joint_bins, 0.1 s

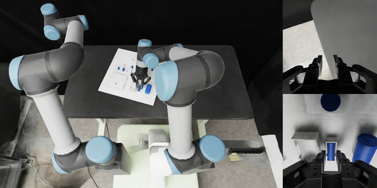R joints -164 -61 101 -107 -75 30, 429 79 39, -43 14 -89, -30 -95 0, 21. L joints -167 -51 70 -109 -90 31, 690 553 135, 1 1 -100, -30 -95 -1, 21. Camera -144 47 1025, 46 2 -89, -1 -100 -2

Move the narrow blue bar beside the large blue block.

128 125 127 131 127 129 83 128 128 128 128 128 128 62
